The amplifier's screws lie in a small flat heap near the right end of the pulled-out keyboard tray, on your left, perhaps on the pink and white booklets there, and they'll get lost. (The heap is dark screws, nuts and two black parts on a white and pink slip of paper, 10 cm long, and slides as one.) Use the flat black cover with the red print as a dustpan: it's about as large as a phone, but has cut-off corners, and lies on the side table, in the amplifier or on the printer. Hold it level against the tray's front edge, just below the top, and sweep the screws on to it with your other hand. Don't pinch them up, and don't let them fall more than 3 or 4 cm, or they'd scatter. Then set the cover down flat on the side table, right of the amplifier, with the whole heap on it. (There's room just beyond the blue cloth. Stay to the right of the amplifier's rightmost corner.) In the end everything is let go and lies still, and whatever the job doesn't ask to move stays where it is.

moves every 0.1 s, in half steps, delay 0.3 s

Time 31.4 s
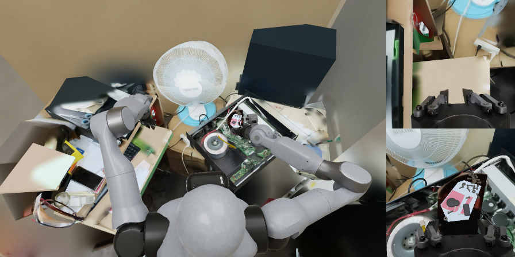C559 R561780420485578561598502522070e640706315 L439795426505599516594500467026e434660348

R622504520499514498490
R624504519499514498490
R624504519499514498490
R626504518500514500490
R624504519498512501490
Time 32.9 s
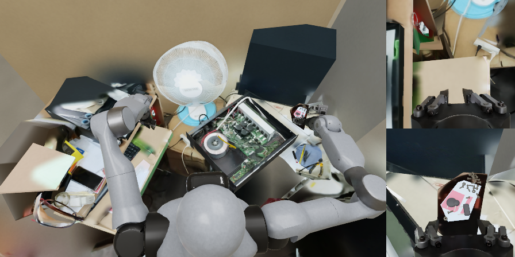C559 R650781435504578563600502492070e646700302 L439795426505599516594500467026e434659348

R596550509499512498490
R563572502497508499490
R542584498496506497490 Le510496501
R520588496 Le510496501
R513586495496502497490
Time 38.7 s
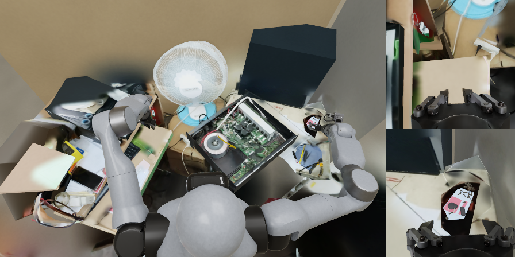C559 R679798434513578561598498482088e643707309 L439795426505599516594500467026e436659348

hold
hold
hold
hold
hold
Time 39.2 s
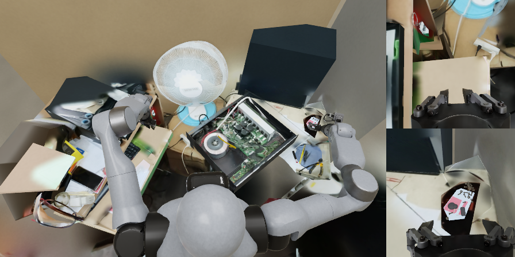C559 R678798434513578561598498482088e643707309 L439795426505599516594500467026e436659348

hold
hold
hold
hold
hold
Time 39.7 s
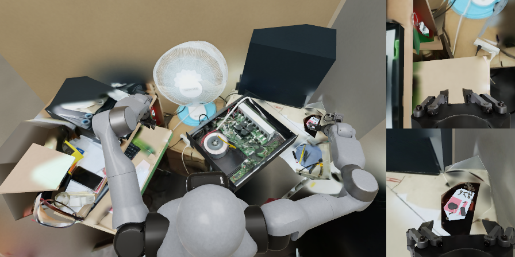C559 R678798434513578561598498482088e643707309 L439795426505599516594500467026e436659348

done
